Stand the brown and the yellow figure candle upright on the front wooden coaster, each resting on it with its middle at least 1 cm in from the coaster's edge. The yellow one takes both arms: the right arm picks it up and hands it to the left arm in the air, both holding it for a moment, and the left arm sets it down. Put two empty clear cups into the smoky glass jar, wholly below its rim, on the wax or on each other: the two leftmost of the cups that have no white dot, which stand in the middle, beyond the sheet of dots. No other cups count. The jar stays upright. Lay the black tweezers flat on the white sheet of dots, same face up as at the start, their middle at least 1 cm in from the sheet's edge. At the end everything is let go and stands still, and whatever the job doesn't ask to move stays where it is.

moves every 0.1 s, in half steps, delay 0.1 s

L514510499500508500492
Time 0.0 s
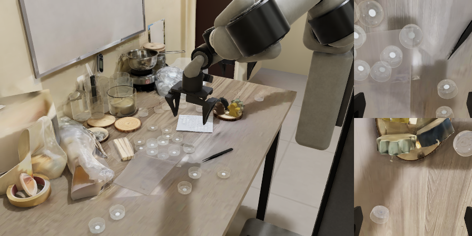C530 R551622540502600498412502547090e623535565 L505623462497600502589504454089e529536389

L530520498500518498492
L552534495499528496480
L558538494500532498484
L544526497499522496493e504484507
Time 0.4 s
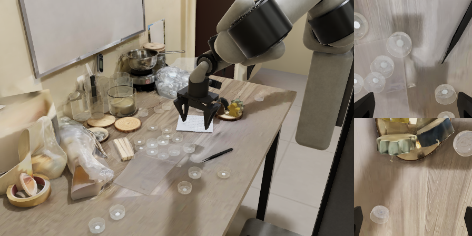C530 R551622540502600498412502547090e623535565 L511628462497600501582503442068e529537388

L540526498500522498485e501482514
L538528504500530502484
L539526502500524500493
L533526501502522498486
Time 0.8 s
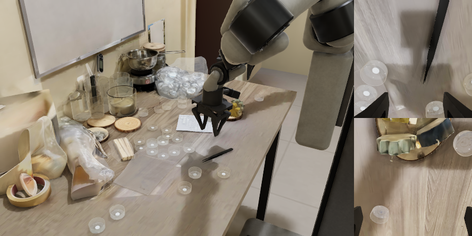C530 R551622540502600498412502547090e623535565 L521634461499600500570501428048e530535390

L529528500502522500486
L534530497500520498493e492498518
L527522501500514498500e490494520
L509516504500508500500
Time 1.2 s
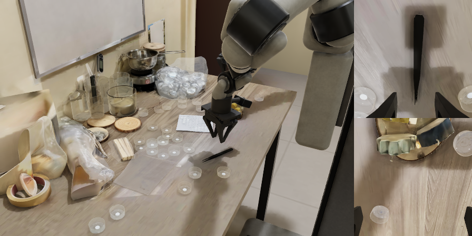C530 R551622540502600498412502547090e623535565 L527640461500600500559500419033e529536392

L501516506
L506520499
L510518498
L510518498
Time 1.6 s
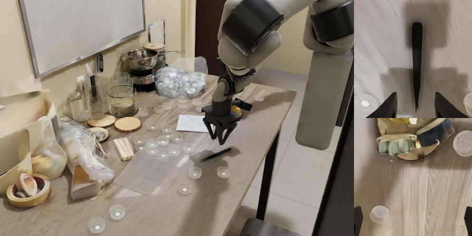C530 R551622540502600498412502547090e623535565 L527642462499600500558501418033e527537394

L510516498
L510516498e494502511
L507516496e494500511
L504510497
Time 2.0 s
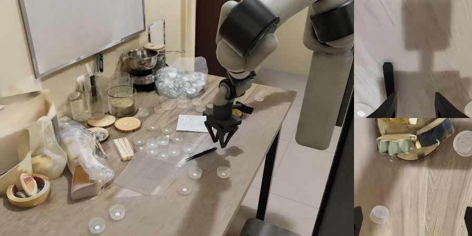C530 R551622540502600498412502547090e623535565 L528645462500600500557500418033e526538395

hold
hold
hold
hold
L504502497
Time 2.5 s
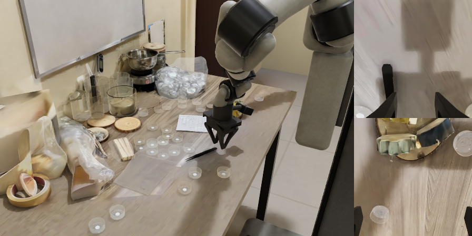C530 R551622540502600498412502547090e623535565 L528645462500600501557501418033e526538396

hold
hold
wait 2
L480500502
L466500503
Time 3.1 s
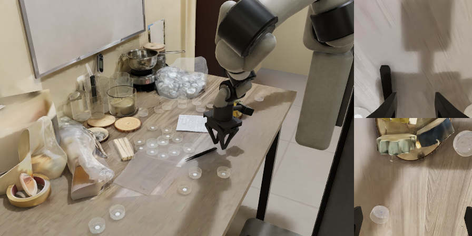C530 R551622540502600498412502547090e623535565 L529646462500600501557501418033e526538396

L458498507
L476496503
L482498500
L480496502
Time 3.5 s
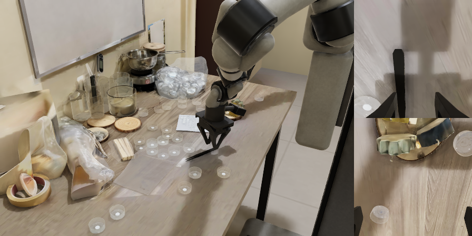C530 R551622540502600498412502547090e623535565 L523646462500600501557501418033e526538396

L476496503
L484496501
L488498501
L486498501
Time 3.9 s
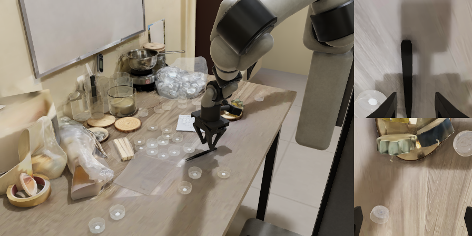C530 R551622540502600498412502547090e623535565 L519646462500600501557501418033e525538396

L486496501
L488496501
L490498502
L492498502
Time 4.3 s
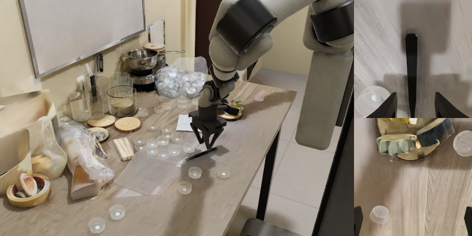C530 R551622540502600498412502547090e623535565 L517646462499600501557501418033e525537396

L498496500
hold
hold
hold
hold
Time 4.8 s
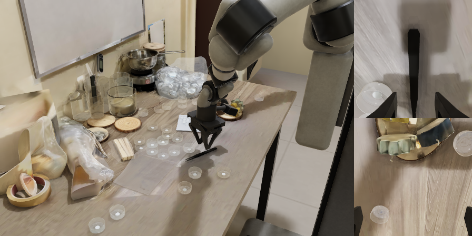C530 R551622540502600498412502547090e623535565 L517646462499600500557501418033e525537396

L498498502
hold
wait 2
L498512502502500500494
L498522502502500500494
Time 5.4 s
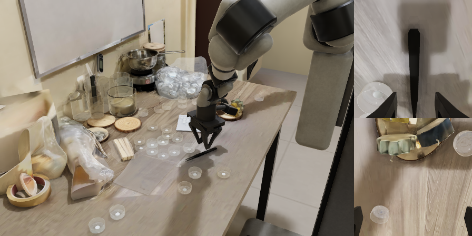C530 R551622540502600498412502547090e623535565 L516646463500600501557501418032e525538396

L500528500
L503520504
L501514504
L498514502
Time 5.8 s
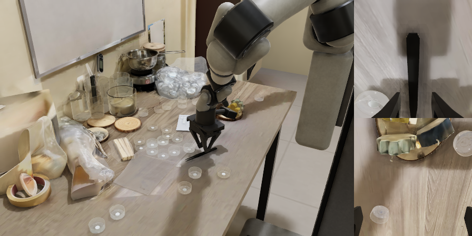C530 R551622540502600498412502547090e623535565 L517649462501600500557500418027e524540397

L498516502
L499516504
L497510505
L497510505
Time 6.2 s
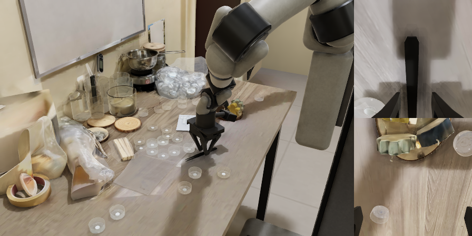C530 R551622540502600498412502547090e623535565 L517652462501600500558500418027e524541398

L497512505
L497510505
L496506503500500502479
L496504503501500504479
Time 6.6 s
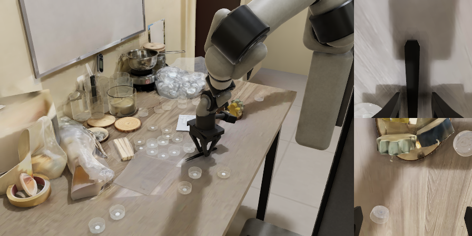C530 R551622540502600498412502547090e623535565 L517653462501600500558500418021e523542398

L496504503500500502492
hold
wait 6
R505500503502492500500 L500478498500504502500
R510500508502486502500 L500452500500506502500
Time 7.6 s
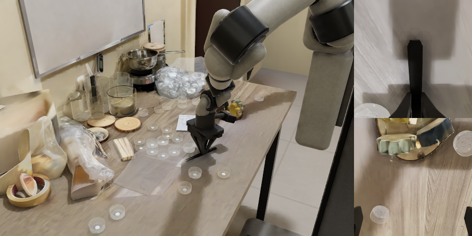C530 R550622540501600498411502546090e623535565 L516653463500600500557500418008e523542399

R519500514504482501492 L497444523500510502500
R524498519506478499492e523460485 L497452552500512500500
R521496514506478499500e517460484 L501462561500512500500
R511492524509482502495 L501472571502512500500
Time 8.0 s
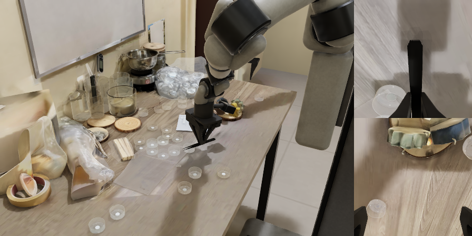C530 R555622541502600499405502532082e627531563 L515645468499600500553500415008e523539400

R511494524507480505495 L503488571502510498500
R520500518506480501500 L504494577502510498500
R518502517504488499500 L500498547
R513498516504486499494e509476486 L506500548498506498500
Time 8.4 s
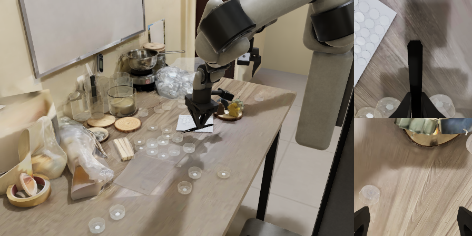C530 R556621544500600504402499519077e631526561 L514642483499600502546502411008e519542408

R518500519506482499494e513472483 L504500558498508498500
R512494520507480503500 L502496577500510500500
R501492514505484505500 L505494554500508498500
R514498518504486501494 L506500550500508498500
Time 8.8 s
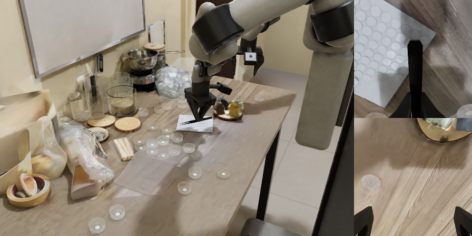C530 R559621546499600506400499506071e634522558 L514641495499600501542502409008e516545418

R520502516506480501494 L500502559500508498500
R521500520506478501500 L502500577500510498500
R513498514504488501500 L507496552500510500500
R516498519506484501494 L510518527500506500500
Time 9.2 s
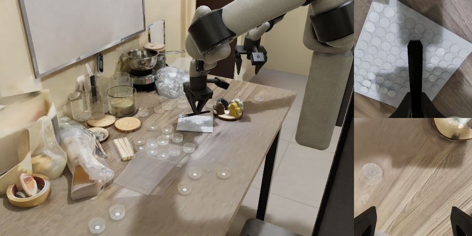C530 R562621548498600509400499492065e638520556 L513642507500600501538501408008e514549426

R525500521507472503494e520480479 L503540514
R530500526509468502491e525478474 L506532509
R521492532511466504494 L509510506
R516490527509466504492
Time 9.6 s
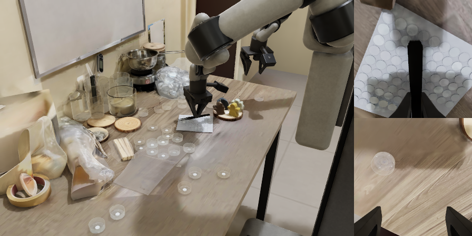C530 R568622551495599512404499472055e642517553 L514647509500600500538500407008e514553430

R526498527508472500494 L503498504
R522500516504482499500 L502498502
R515498513504486501495 L502498502
R515500513504484501495
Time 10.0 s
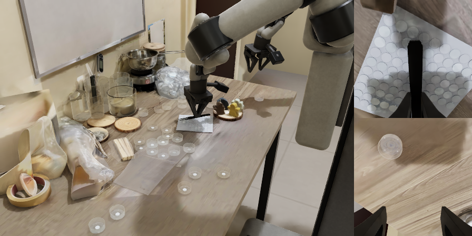C530 R571621555491598515411499454046e646516550 L514647509500600500537500407008e514553430

R517502513504486501500
R513500512502490502500
R510500508502492500500
R510500510502490500500
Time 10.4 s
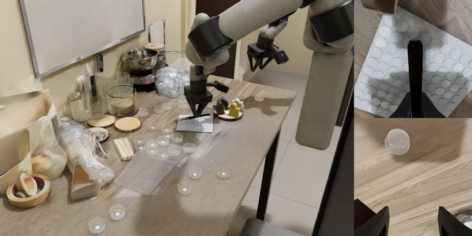C530 R573621557489598516416500446043e648515549 L514647509500600500537500407008e514553430

R512500508502490500500
R512500510502492500500
R507500505
R505502505
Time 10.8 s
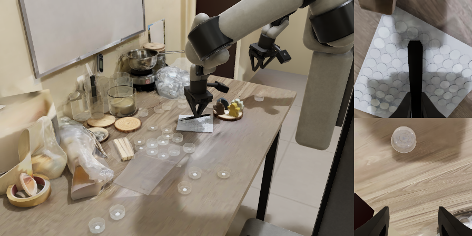C530 R574621558488598517420500440043e648515548 L514647509500600500537500407008e514553430

R505502503
R505502503
R505502503
R505502503
R504502501
R504502501
R504502501
R504500501
R505500503
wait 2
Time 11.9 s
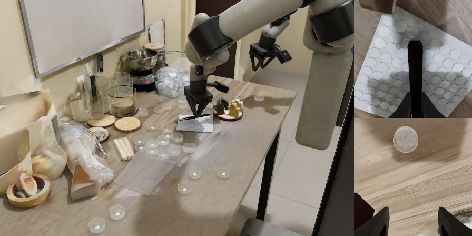C530 R575621558488598517420501440043e649515548 L514647509500600500537500407008e514553431

hold
L502508502
L502516502
L505518503
L506520501
L506518501
L506514501
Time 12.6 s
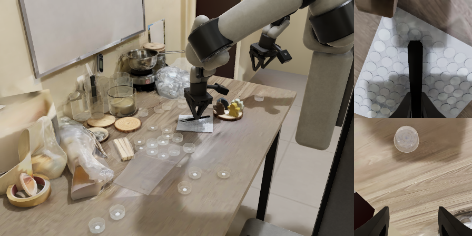C530 R575621558488598517420501440043e649515548 L514649510499600501537501407008e515555431

L504512501
L504514499
L504516499
L506512499
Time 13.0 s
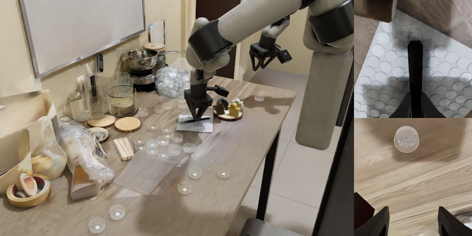C530 R575621558488598517420501440043e649515548 L514651510499600501537501407008e515556432

L504506501
L504504501500502498518
L504504501500500498518
L502502502500500500512
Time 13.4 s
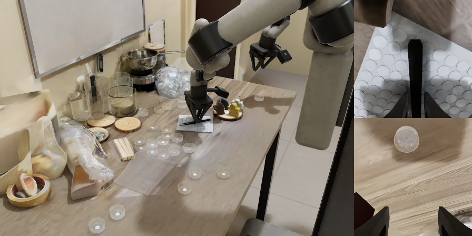C530 R575621558488598517420501440043e649515548 L514652510500600501536501407019e515556432

hold
L504502501
L504502499
L502502502
L502502500
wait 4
L500480500
L500458500
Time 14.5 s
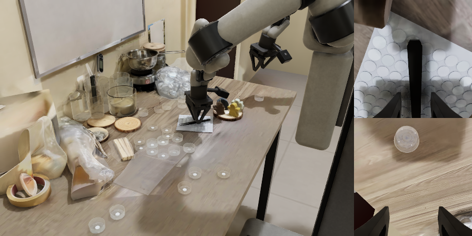C530 R575621558488598517420501440043e649515548 L514652510499600501536501407026e515556432

L514430509500504500500
L524414515498510498500
L541428528500518498500
L546450533500520500500
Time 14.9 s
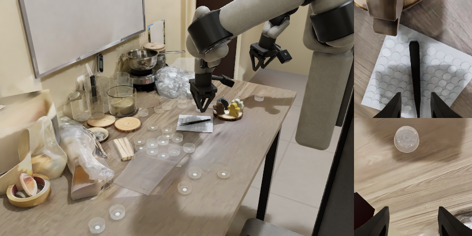C530 R575621558488598517420501440043e649515548 L518640512499600501531501405026e514550432

L556466533498522498500
L543478520500516498500
L534482517500514500500
L532486514498516500500
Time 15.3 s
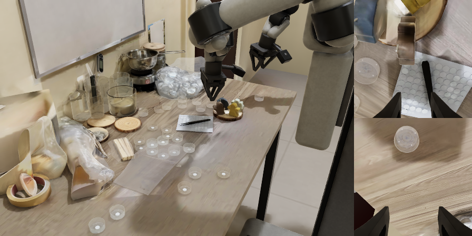C530 R575621558488598517420501440043e649515548 L527634518500600502519502402026e514547436

L535484519498518500500
L532484518498514500500
L527486511498512500500
L517492505498508498500
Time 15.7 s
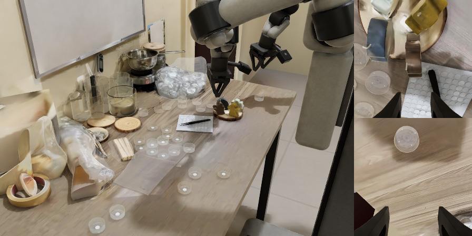C530 R575621558488598517420501440043e649515548 L532631521500600502510502401026e515546439

L509502502
L504510501
L508512500
L505514497
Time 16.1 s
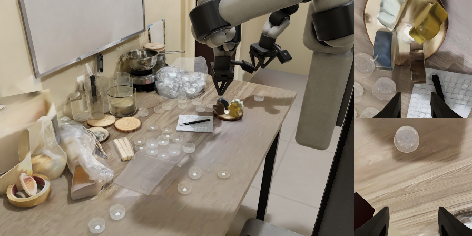C530 R575621558488598517420501440043e649515548 L535631522500600502507502400026e515546440

L504514499
L503512504
L505512503
L504508501
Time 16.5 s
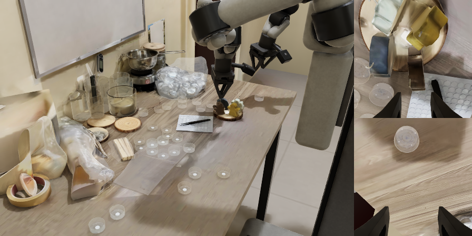C530 R575621558488598517420501440043e649515548 L535633522500600501507501400026e515547441

L502504502
hold
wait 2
L500504500499498506500
L502506500499496513500
